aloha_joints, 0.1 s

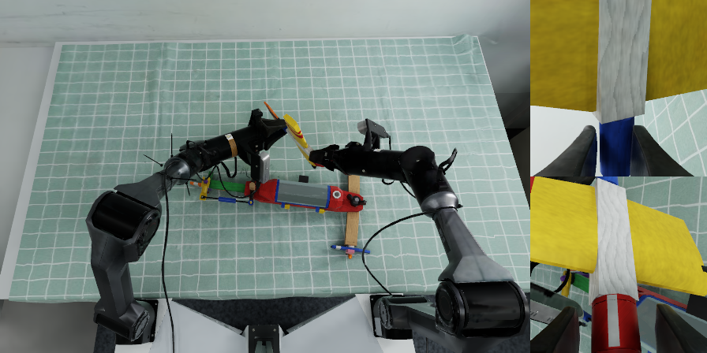R joints 2 84 -54 61 51 -30, 329 -132 195, 37 70 -61, 12 -69 -72, 40. L joints -23 118 -70 59 -47 31, 429 -49 154, 44 -87 -22, -37 5 -93, 17. Camera 6 0 928, 36 -1 -93, -2 -100 0
[-0.406, 2.057, -1.221, 1.035, -0.828, 0.549, 0.17, 0.028, 1.470, -0.939, 1.067, 0.891, -0.531, 0.39]

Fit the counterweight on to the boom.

[-0.393, 1.940, -1.205, 1.211, -0.733, 0.516, 0.02, -0.052, 1.411, -0.951, 1.021, 0.991, -0.496, 0.40]
